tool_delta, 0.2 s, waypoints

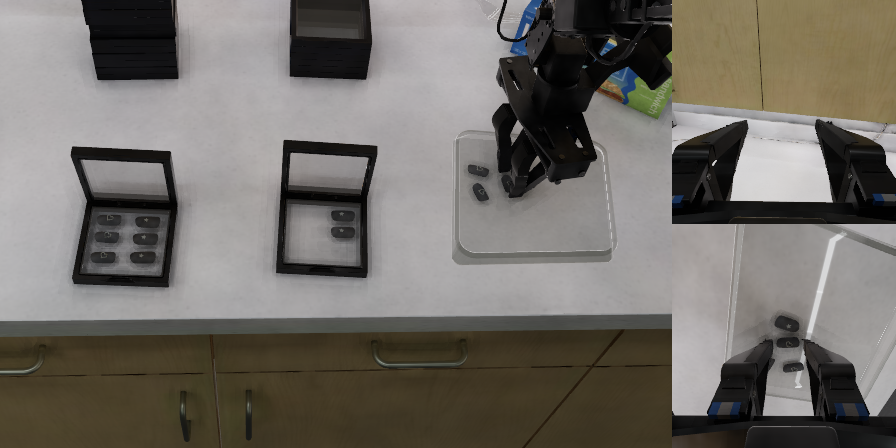R 250 684 528, 1 100 -9, 23 -9 -97, 30. L -367 214 219, -27 -10 96, 96 2 28, 65. Camera 701, 7 83 55, 100 -9 0

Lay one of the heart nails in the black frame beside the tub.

R500501504499500500485 L500500500
